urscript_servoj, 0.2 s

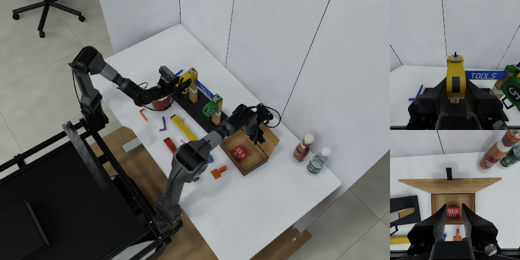R joints 10 107 -94 -4 62 12, 446 -262 149, 37 -1 -93, -5 -100 0, 31. L joints -56 92 -52 -82 -58 54, 363 97 186, 97 6 -25, 6 -100 2, 30. Camera -151 -672 1291, 31 42 -85, 81 -59 0
servoj([0.1771, 1.8631, -1.6491, -0.0771, 1.0746, 0.2032]) # right
rq_move(177) # right
servoj([-0.9841, 1.6128, -0.9032, -1.4311, -1.0088, 0.9397]) # left
rq_move(178) # left

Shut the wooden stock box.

servoj([0.1623, 1.8675, -1.7366, -0.0839, 1.0925, 0.1855]) # right
rq_move(229) # right
servoj([-0.9872, 1.6491, -0.8749, -1.4599, -0.9923, 0.9175]) # left
rq_move(255) # left
